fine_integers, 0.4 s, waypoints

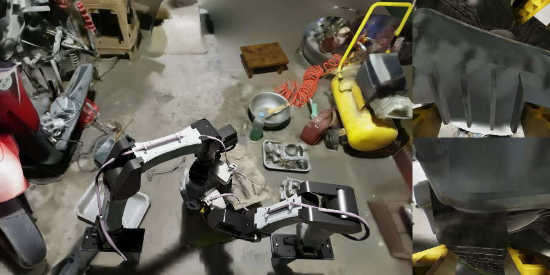R 122 -6 72, 60 50 -63, 66 -75 4, 37. L 213 17 163, 1 2 -100, -90 43 0, 65. Camera -194 12 985, 56 0 -83, 3 -100 2
12224,-636,7237,-24347,-9444,-11805,3685,21345,1680,16283,-16726,26374,128,6532

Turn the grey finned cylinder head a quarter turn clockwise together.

12508,-1259,4612,-24819,-8358,-11981,0,21203,1761,13597,-16952,26455,543,2427
